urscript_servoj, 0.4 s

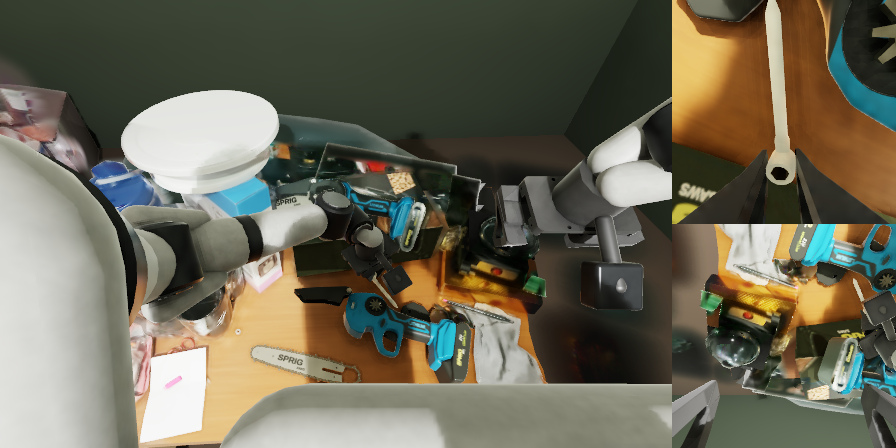R joints 50 99 100 -141 18 -49 -89, 346 -192 340, 30 -1 -95, 2 100 -1, 89. L joints -40 17 -63 -75 -46 -11 -63, 495 -19 52, 4 -13 -99, -50 85 -13, 18. Torso joints 640. Base. Camera 63 61 655, 70 0 -72, 0 -100 0
servoj([0.8790, 1.7293, 1.7388, -2.4613, 0.3196, -0.8639, -1.5510]) # right
rq_move(2) # right
servoj([-0.7003, 0.3023, -1.1046, -1.3067, -0.8060, -0.1951, -1.0995]) # left
rq_move(205) # left
set_torso([0.640])
set_base([0.000, 0.000, 0.0000])

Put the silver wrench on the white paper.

servoj([-0.8035, 0.4858, -1.1362, -1.6315, -0.6587, 0.0038, -1.1780]) # left
rq_move(255) # left
set_base([0.000, 0.000, 0.0001])
